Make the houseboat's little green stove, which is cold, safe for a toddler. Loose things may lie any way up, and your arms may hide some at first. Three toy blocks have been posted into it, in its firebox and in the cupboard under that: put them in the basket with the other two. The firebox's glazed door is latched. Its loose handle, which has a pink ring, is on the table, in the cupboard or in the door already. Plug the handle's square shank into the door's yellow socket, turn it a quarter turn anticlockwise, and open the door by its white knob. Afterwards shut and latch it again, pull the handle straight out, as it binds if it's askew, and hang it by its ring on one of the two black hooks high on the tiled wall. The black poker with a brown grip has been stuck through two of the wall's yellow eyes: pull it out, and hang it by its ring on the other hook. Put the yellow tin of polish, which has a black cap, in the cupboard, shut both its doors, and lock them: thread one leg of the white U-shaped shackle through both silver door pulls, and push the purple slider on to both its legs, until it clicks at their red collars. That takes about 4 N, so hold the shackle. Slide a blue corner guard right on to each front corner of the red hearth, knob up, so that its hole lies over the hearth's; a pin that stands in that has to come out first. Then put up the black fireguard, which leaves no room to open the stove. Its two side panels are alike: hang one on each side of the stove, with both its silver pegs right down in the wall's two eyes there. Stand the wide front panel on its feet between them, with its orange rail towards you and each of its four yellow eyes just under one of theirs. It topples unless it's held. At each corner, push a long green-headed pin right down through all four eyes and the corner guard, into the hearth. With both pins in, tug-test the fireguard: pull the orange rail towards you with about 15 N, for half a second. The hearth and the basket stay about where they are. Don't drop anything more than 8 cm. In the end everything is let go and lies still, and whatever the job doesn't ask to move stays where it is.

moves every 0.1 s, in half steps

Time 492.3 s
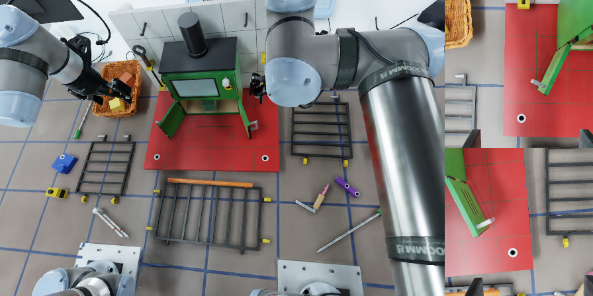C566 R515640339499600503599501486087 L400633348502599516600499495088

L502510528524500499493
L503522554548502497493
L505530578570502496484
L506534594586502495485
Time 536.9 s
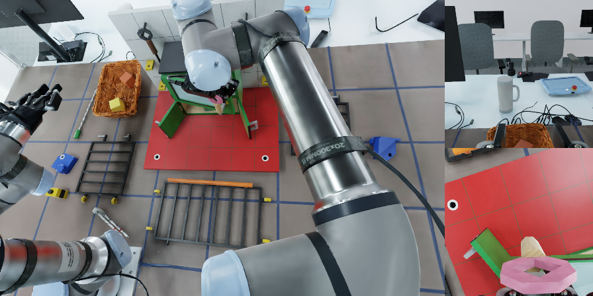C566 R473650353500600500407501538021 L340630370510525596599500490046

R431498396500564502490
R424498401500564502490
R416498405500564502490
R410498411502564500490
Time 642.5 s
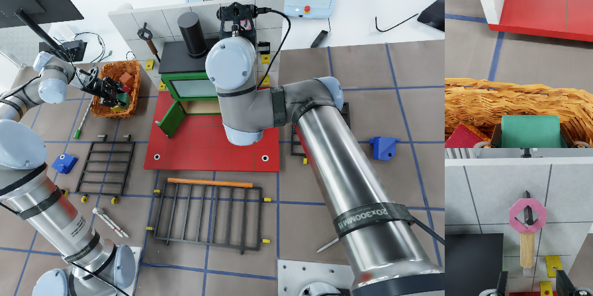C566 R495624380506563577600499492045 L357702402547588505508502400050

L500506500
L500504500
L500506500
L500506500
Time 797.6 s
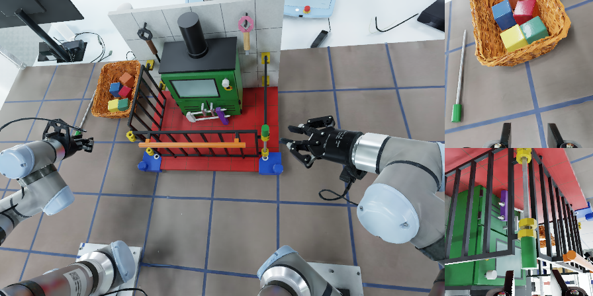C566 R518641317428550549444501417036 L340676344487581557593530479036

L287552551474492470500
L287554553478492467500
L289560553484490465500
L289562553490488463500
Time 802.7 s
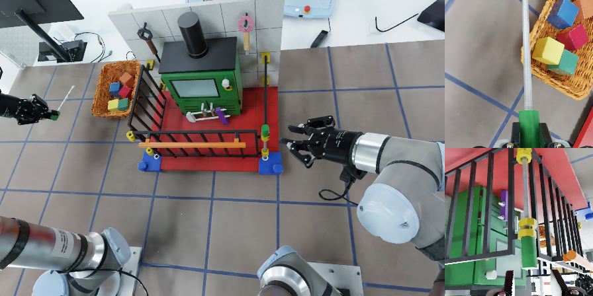C566 R518641317429550549444501417036 L318660362535590524576457548020

L653324440461440446490
L657328440461440446490
L659332440461442446490
L663334440461442446490
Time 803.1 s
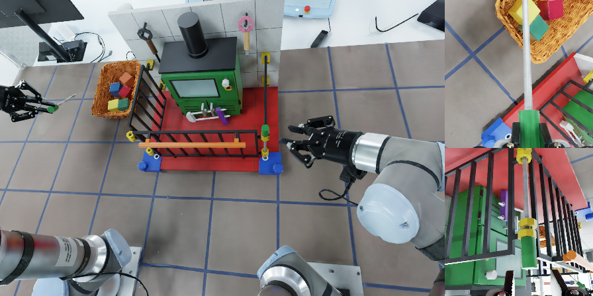C566 R518641317429550549444501417036 L336639355550584520550453572020

L664338438461442446490
L666340437461440446490
L668344437461440446490
L668346437461440446490
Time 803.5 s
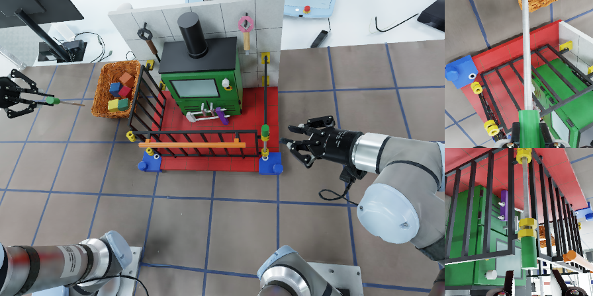C566 R518641317429550549444501417036 L356620348563575521520459589020

L670348435461440446490
L672350435460438444490
L674352435458436442490
L674356435456436441490
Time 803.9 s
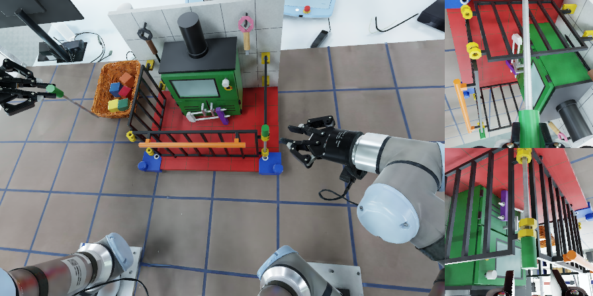C566 R518641317429550549444501417036 L377602340573563527487473596020

L662368438458438442490
L651378442460442444490
L610412457471458460490
L572442471482472473490
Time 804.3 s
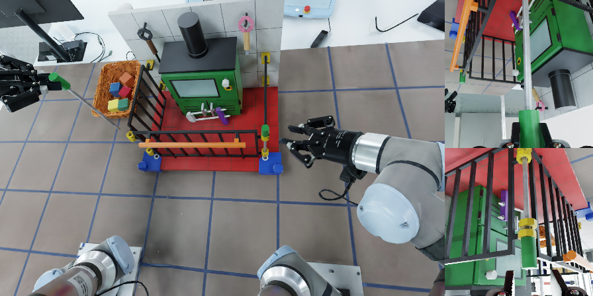C566 R518641317429550549444501417036 L394588334578552536461494592020

L539468484491484485490
L519484491496492492490
L510492495
L506496496
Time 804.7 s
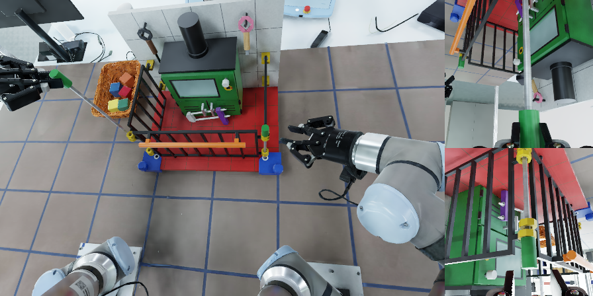C566 R518641317429550549444501417036 L398585333578549538456499590020

L504498498
hold
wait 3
L498506500
L498510502
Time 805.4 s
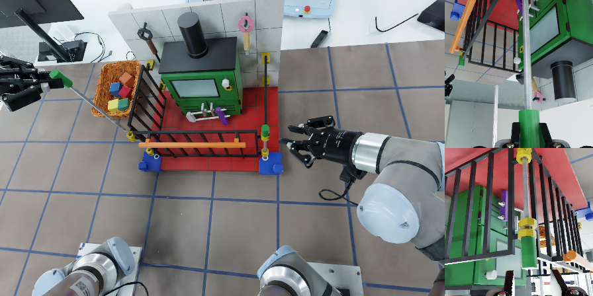C566 R518641317428550549444501417036 L398585332578549539456499590020

L498514502
L498516502500500502490
L498520502
L500524500
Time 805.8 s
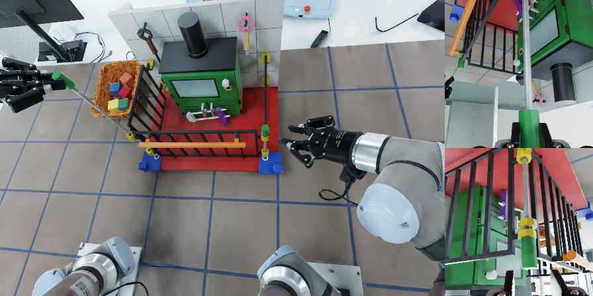C566 R518641317428550549444501417036 L398587333578549539456499590020

L500522500
L500518500
L500514500
L500512500
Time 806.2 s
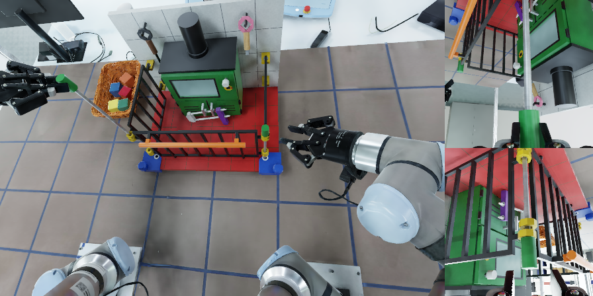C566 R518641317428550549444501417036 L398589333578549539456499590020

L500512500
L500510500
L500516500
L500522500
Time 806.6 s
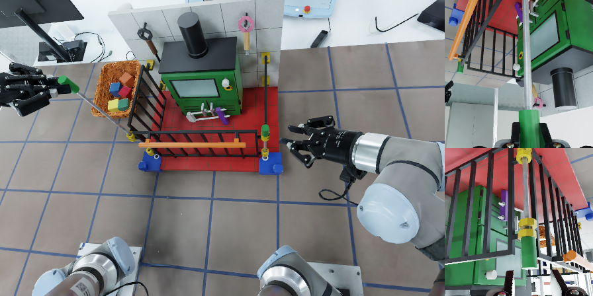C566 R518641317429550549444501417036 L398590333578549539456499590020

L500526500
L500530500
L500532500
L500532500
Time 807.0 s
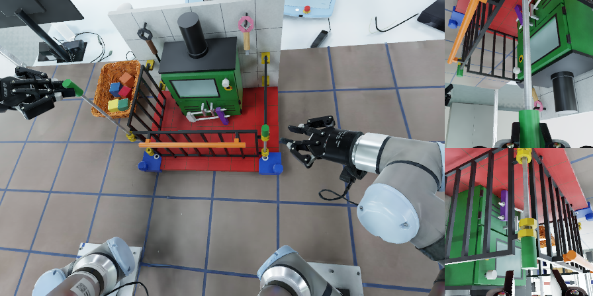C566 R518641317429550549444501417036 L398594333578549539456499590020

L500532500
L500534500
L500534500
L500534500
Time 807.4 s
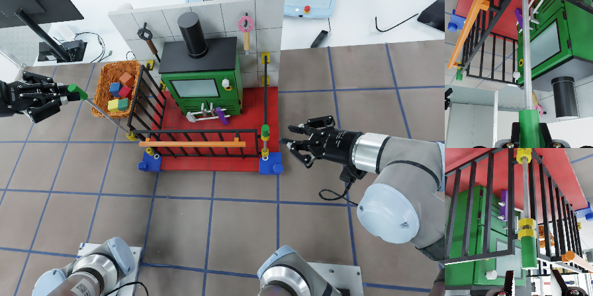C566 R518641317429550549444501417036 L398598333578549539456499590020

L500534500
L500532500
L500532500
L500532500
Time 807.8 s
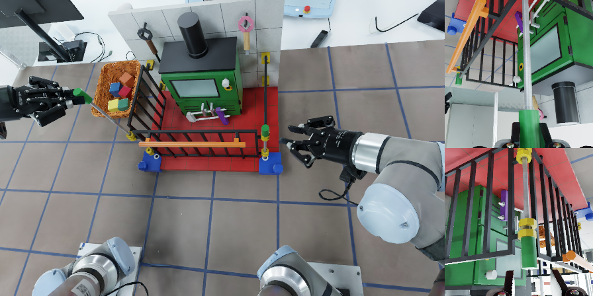C566 R518641317428550549444501417036 L398602333578549539456499590020

L500532500
L500534500
L500534500
L500534500
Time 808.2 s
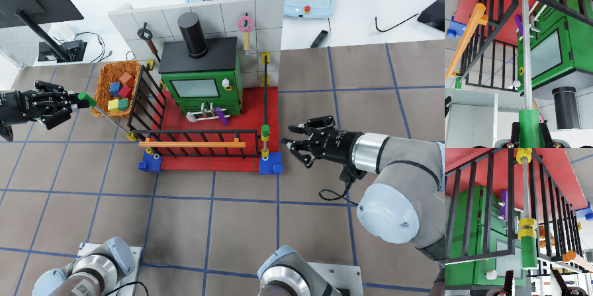C566 R518641317428550549444501417036 L398606333578549539456499590020

L500534500
L500532500
L500532500
L500532500
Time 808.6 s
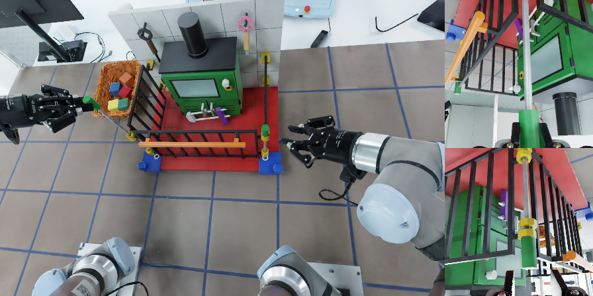C566 R518641317428550549444501417036 L398609333578549539456499590020

L500534500
L500534500
L500534500
L500532500
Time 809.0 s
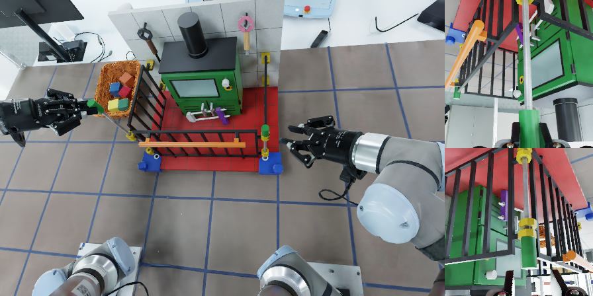C566 R518641317428550549444501417036 L398613333578549539456499590020

L500532500
L500532500
L500532500
L500534500
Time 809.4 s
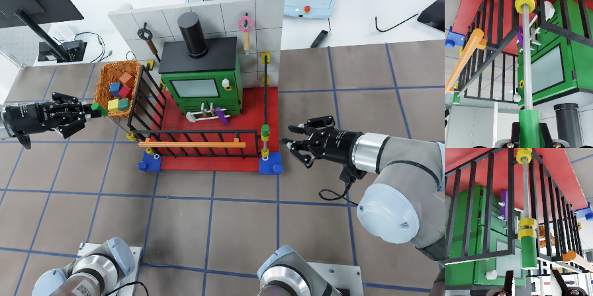C566 R518641317428550549444501417036 L398617333578549539456498590020

L498534502
L498534502
L498534502
L500534502
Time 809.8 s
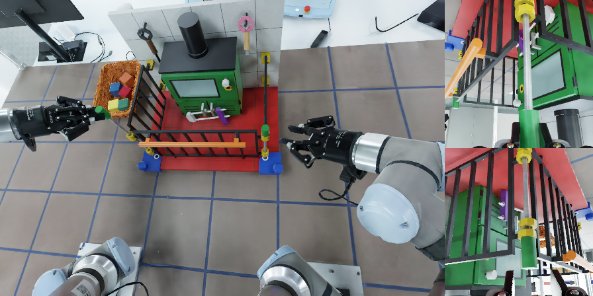C566 R518641317429550549444501417036 L398621333578549539456498590020

L500534500
L500534500
L500534500
L500534500
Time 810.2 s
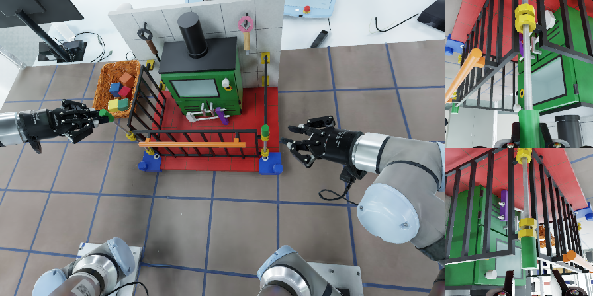C566 R518641317429550549444501417036 L398625333578549539456498590020

L500534502
L500534502
L500534502
L500534500
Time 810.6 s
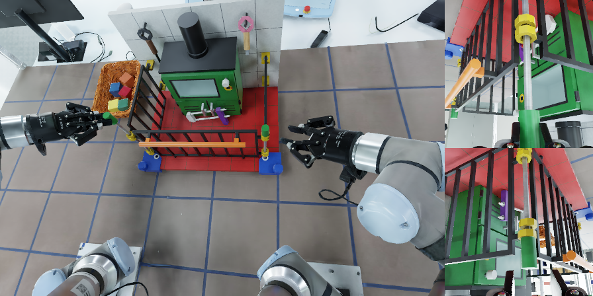C566 R518641317429550549444501417036 L398629333578549539456498590020

L500534500
L500534500
L498534500
L498534500
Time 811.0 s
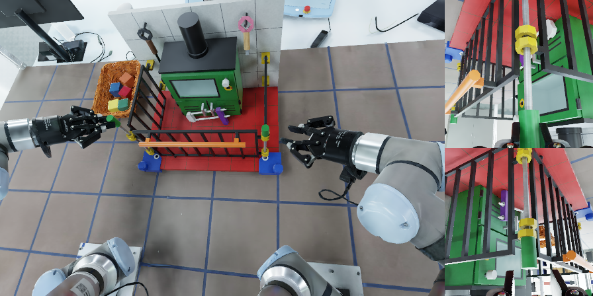C566 R518641317428550549444501417036 L398633333578549539456498590020

L498534502
L498534502
L498534502
L500534502
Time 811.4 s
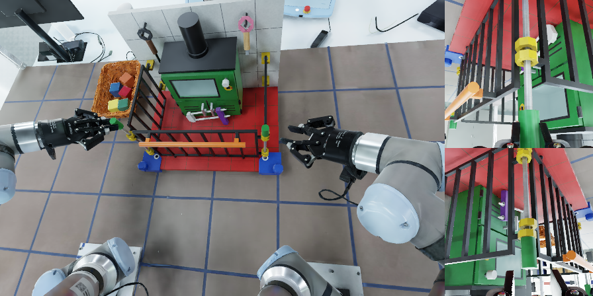C566 R518641317428550549444501417036 L398637333578549539456498590020

L500534500
L500532500
L500532500
L500532500
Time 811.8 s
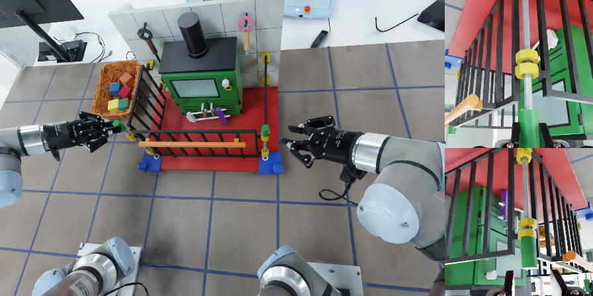C566 R518641317429550549444501417036 L398641333578549539456498590020

L500534502
L500534502
L500534502
L500534500
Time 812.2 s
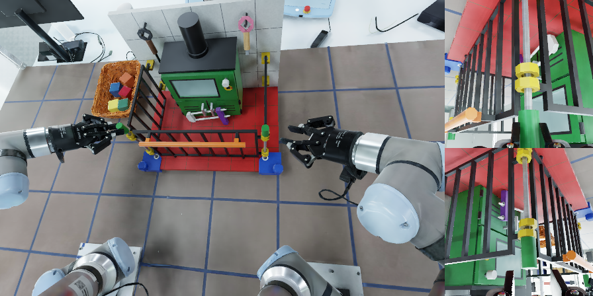C566 R518641317429550549444501417036 L398645333578549539456498590020

L500534500
L500534500
L500528500
L500522500
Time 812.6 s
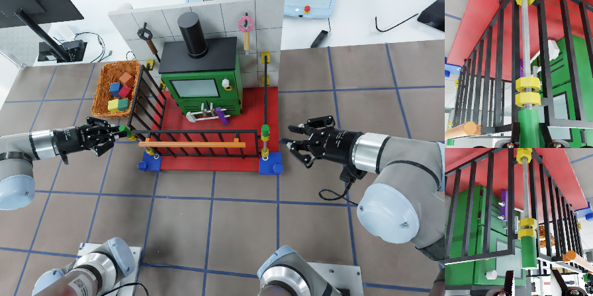C566 R518641317429550549444501417036 L398649333578549539456498590020

L500518500
L500514500
L500510502
L498508500
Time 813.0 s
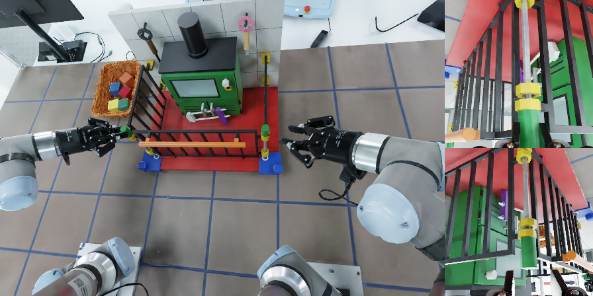C566 R518641317429550549444501417036 L398650333578549539456498590020

L498506500
L500500500
hold
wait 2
L500500500500500500517
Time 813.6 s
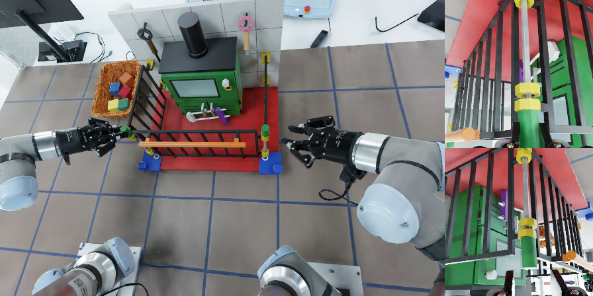C566 R518641317429550549444501417036 L399650333578549539456498590020

L498500500500500500517
L498500500500500500517
L498500500500500500517
L477486489500500500508
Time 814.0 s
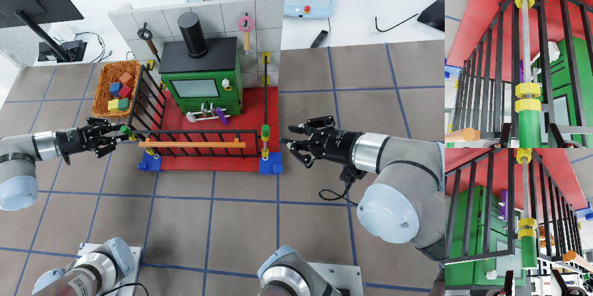C566 R518641317429550549444501417036 L399650333578549539456498590037

L457474479
L426452465
L401436452
L417446459
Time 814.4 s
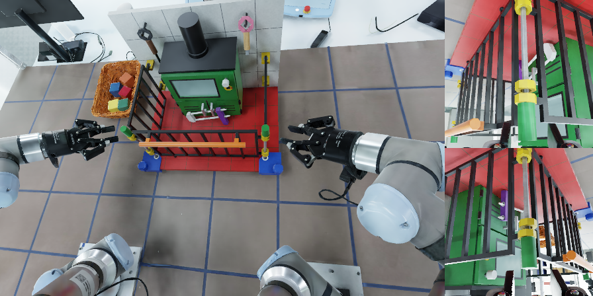C566 R518641317429550549444501417036 L391646330578549539456498590037

L440458468
L467474480
L483486489
L492492495
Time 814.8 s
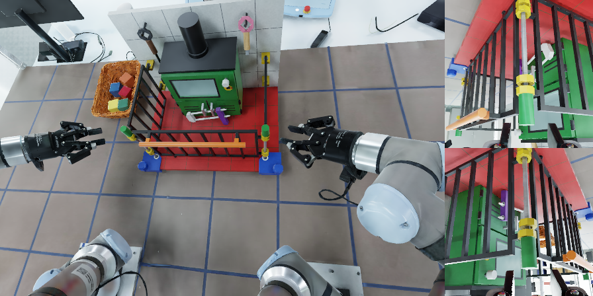C566 R518641317429550549444501417036 L385642327578549539456498590037

L496496498
hold
hold
hold
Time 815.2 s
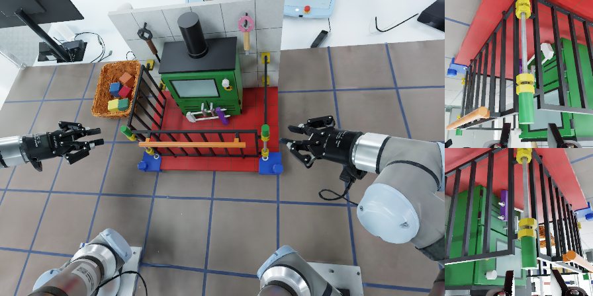C566 R518641317429550549444501417036 L385641327578549539456498590037

hold
hold
R470496498488486493500
R438492498473474486500
R404486500460460474500
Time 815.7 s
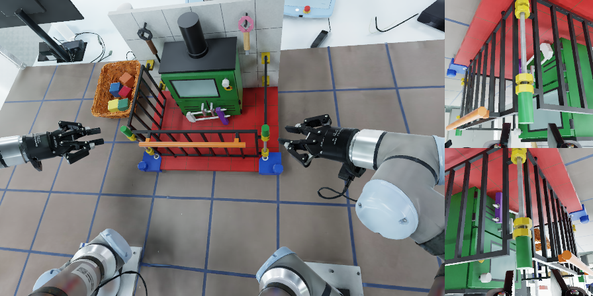C566 R514641317428554543448499415036 L385641327578549539456498590037

R378484500450450463500
R362480501449448453500
R352480501450448445500
R346478504458450437495
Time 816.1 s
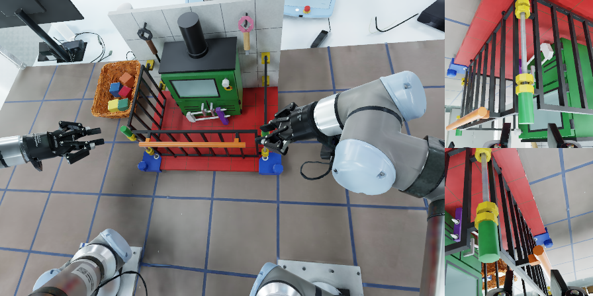C566 R499638316432572514466487407036 L385641327578549539456498590037

R342476504464452430495
R336474506475456423494
R332472506485458421490
R324472507499462418500
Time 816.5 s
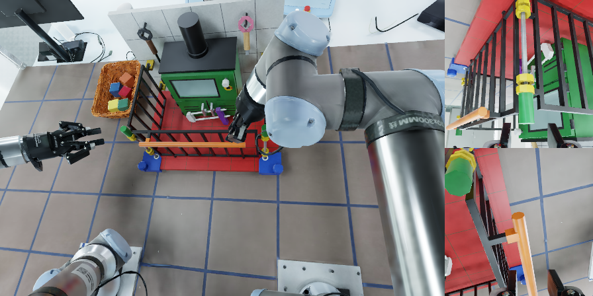C566 R480636317457590492480483404031 L385641327578549539456498590037

R316470509511466415500
R324470509521470423500
R334472510530474432500
R376478508527482452500
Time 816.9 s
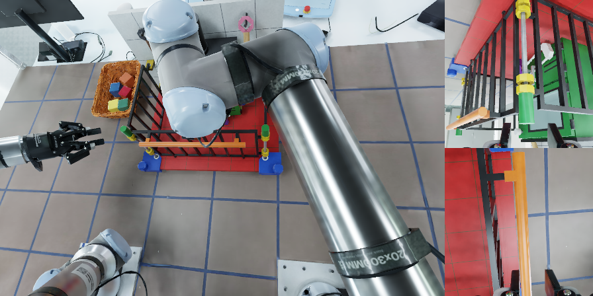C566 R459632318490599495490494401026 L385641327578549539456498590037

R416484505520488471500
R452490503513494483500
R476496501505498492500
R488498501
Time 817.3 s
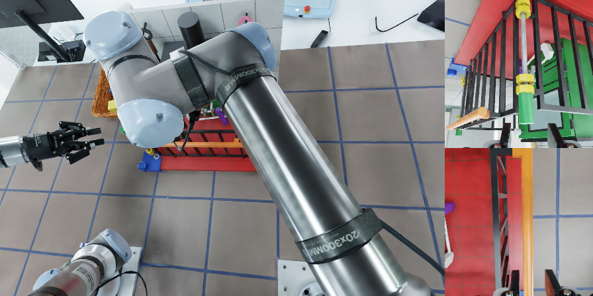C566 R451631318499600501493501400026 L385641327578549539456498590037

R494500502
hold
hold
hold
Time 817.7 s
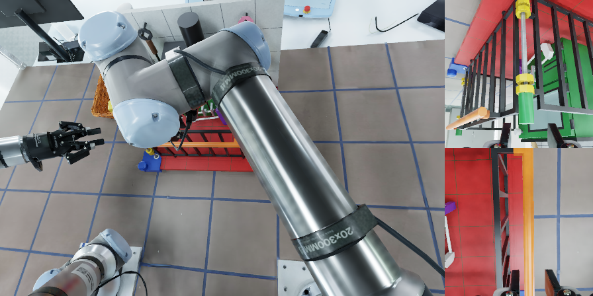C566 R451631319500600501493501400026 L385641327578549539456498590037

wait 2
R502536498
R500572498
R500602498
R500618498
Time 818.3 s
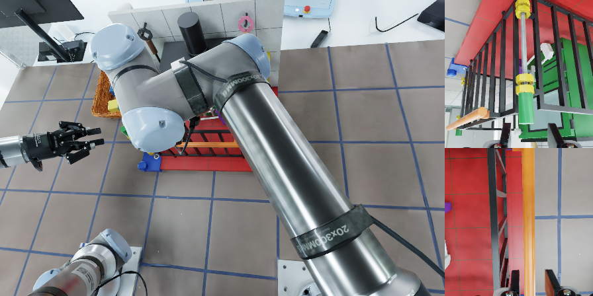C566 R451638319500600501493501400026 L385641327578549539456498590037

R500612498
R500600498
R500574500
R500552500
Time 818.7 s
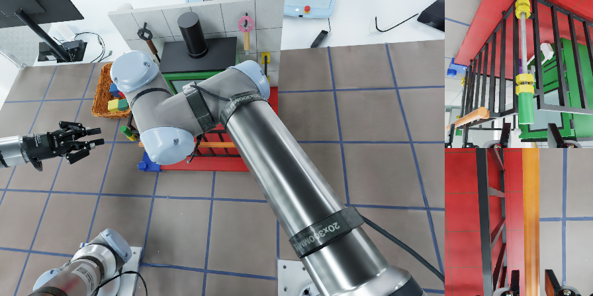C566 R451650318500600501493501400026 L385641327578549539456498590037

R500532500
R500518500
R500510500
R500506500
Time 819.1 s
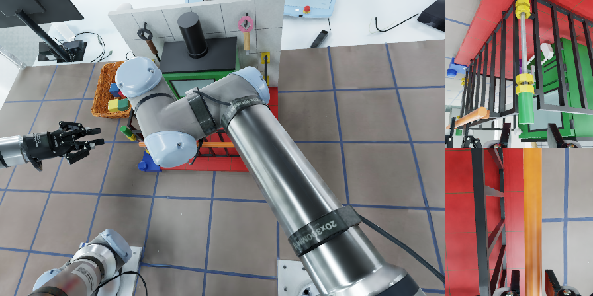C566 R451653318500600501493501400026 L385641327578549539456498590037

hold
hold
hold
R500500500502500500474
